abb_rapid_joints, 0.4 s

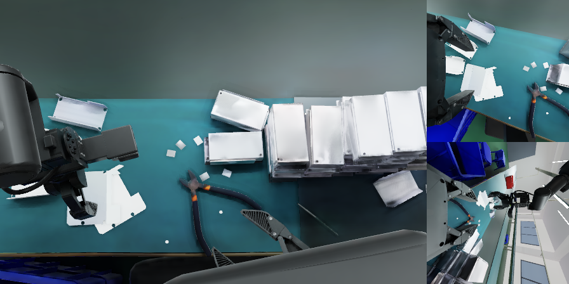R joints 31 -51 53 -123 -1 -13 -23, 167 3 117, 68 69 -25, 71 -70 0, 69. L joints -106 47 -144 -124 69 49 2, 288 254 25, 0 0 -100, -98 -18 0, 107. Camera 148 35 836, 22 -2 -97, -11 -99 0
T_ROB_R: MoveAbsJ [31.2,-51.0,52.9,-123.0,-0.8,-13.5,-23.4], vmax, fine, tool0;
T_ROB_R: g_MoveTo 69.1;
T_ROB_L: MoveAbsJ [-106.2,46.9,-144.1,-123.8,69.1,49.4,1.6], vmax, fine, tool0;
T_ROB_L: g_MoveTo 106.9;

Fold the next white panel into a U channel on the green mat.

T_ROB_R: g_MoveTo 69.6;
T_ROB_L: MoveAbsJ [-107.1,45.8,-147.5,-127.5,62.5,48.7,0.1], vmax, fine, tool0;
T_ROB_L: g_MoveTo 107.2;
